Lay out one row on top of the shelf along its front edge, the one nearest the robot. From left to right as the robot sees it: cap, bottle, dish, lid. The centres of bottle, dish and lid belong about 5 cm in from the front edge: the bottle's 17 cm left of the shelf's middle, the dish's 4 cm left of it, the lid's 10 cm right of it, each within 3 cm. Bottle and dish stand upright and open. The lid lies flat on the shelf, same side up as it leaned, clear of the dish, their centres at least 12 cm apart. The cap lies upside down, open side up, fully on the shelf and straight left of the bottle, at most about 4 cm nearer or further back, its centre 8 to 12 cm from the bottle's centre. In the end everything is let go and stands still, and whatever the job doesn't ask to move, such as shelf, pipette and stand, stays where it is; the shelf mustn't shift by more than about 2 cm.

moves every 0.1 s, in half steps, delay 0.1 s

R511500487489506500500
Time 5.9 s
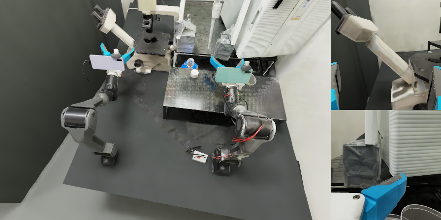C562 R587672420508501600600506492147 L441674440500497600600510500148

R523502472478510501500
R535500457468514501492
R542492449463518501492
R547492443461516503491
R548496439457516506494
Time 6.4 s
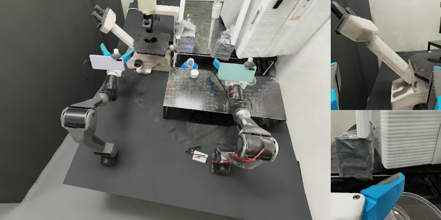C562 R593673412516522596598504483138 L441674440500497600600510500148

R549498437455514507492
R545498436456510505494
R544498433457508508492
R542498432457504508495
R536496437459498508493
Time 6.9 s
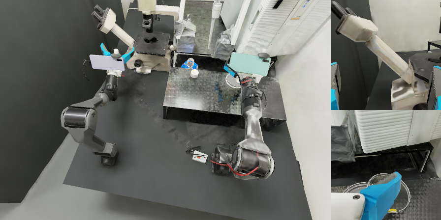C562 R603673400522552582596502473126 L441674440500497600600510500148

R530498443461494507495
R521506454468494507500
R514510462472492507495
R514508469477492504495
R512504474482490504500
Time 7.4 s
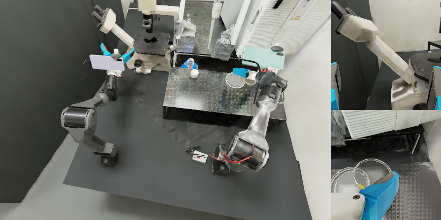C562 R610672390517570570597500476117 L441674440500497600600510500148

R508500477486492503500
R506500483489492502500
R504500484489492502500
R506500485489490502500
R506500485489490502500
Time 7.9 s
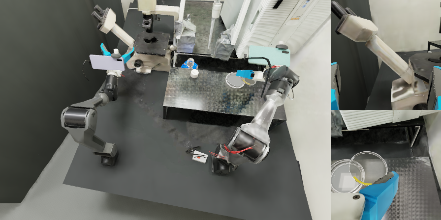C562 R612673387513576564598500480117 L441674440500497600600510500148

R503500486490490503500
R499500491495494502500
R498498495
R496498499
R496498499
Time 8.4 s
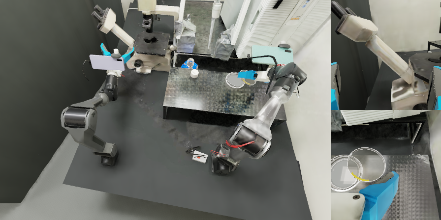C562 R613673385511578561598500483117 L441674440500497600600510500148

R496498499
R496498499
R496498499
R496498499
hold
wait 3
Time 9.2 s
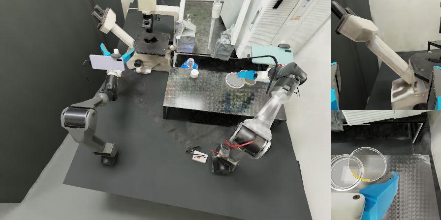C562 R613672385510578562599501484117 L441674440500497600600510500148

hold
R503512510500504504500
R506522517502508511500
R510534525502514518500
R512542530503518520500
R512548532504520523500
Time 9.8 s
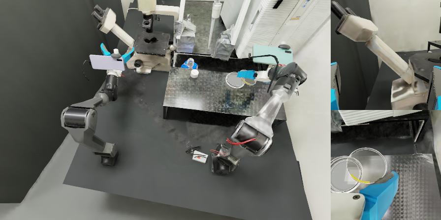C562 R613677388507579561598507480117 L441674440500497600600510500148

R514548531504520523500
R511540528503516520500
R511532523503514516500
R508526520503510510500
R506524517502508505500
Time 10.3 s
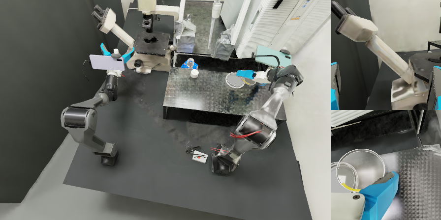C562 R615684393503579562594519472117 L441674440500497600600510500148

R504516512501506503495
R501510509501504503495
R497512503499502504492
R497512501499502504492
R496512500499502504492
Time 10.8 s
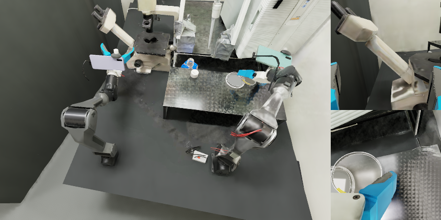C562 R617685394505578563594519470107 L441674440500497600600510500148

R493512502499502504492
R493512502499502504492
R494512500499502504492
R494512500499502504492
R494512500499502504492
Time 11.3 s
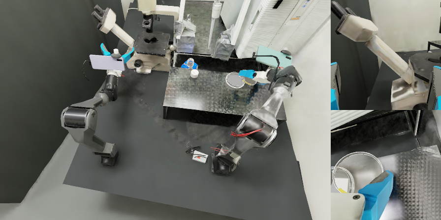C562 R617685395505578563594519470093 L441674440500497600600510500148

R494512500499502504492
R492512499499502504495
R494512500499502504495
R493498495498496499506
R492482493500490496500
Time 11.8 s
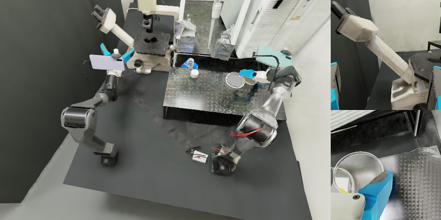C562 R617685395505577563593519469093 L441674440500497600600510500148

R493466491499486491500
R493448491501482485500
R499444491504484484500
R503450491506486485500
R503462492504490489500
